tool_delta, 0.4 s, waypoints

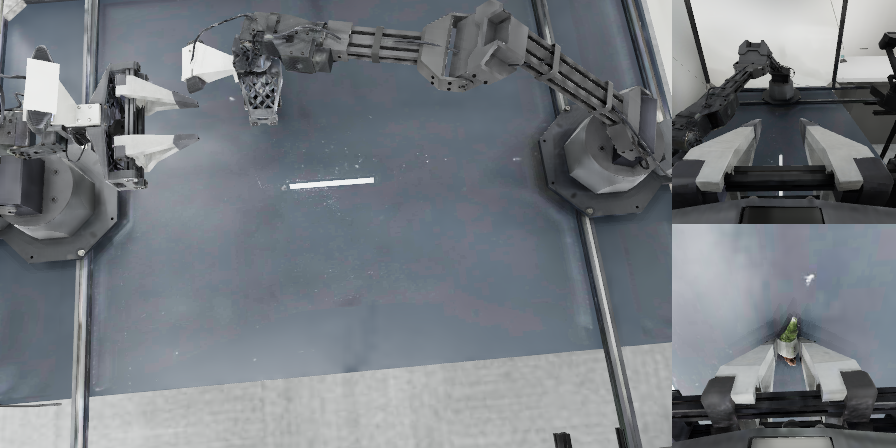R -138 874 445, -7 100 -1, -8 0 100, 20. L -185 597 278, 100 1 8, 7 2 -100, 40. Camera 890, -1 97 24, 100 1 0

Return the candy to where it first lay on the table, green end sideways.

R500500498500500500480 L500500500500499499500
